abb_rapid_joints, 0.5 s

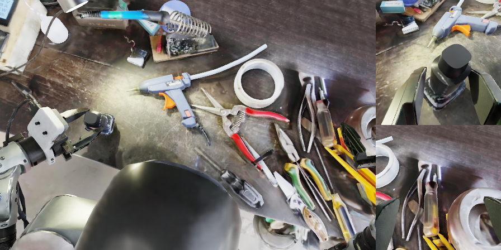R joints -30 -45 -30 -21 -8 76 80, 306 -265 128, 71 36 -61, 41 -91 -5, 82. L joints 40 28 54 -48 -38 32 -56, 149 221 83, 74 -47 -48, -53 -85 1, 42. Camera 110 8 653, 16 6 -98, 34 -94 0
T_ROB_R: MoveAbsJ [-30.0,-45.3,-29.9,-21.0,-8.4,76.4,79.5], vmax, fine, tool0;
T_ROB_R: g_MoveTo 81.8;
T_ROB_L: MoveAbsJ [40.2,27.8,53.8,-48.1,-37.9,31.9,-56.5], vmax, fine, tool0;
T_ROB_L: g_MoveTo 42.3;

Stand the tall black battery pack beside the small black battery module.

T_ROB_L: MoveAbsJ [39.2,35.7,66.4,-50.3,-51.5,42.9,-53.5], vmax, fine, tool0;
T_ROB_L: g_MoveTo 0.0;
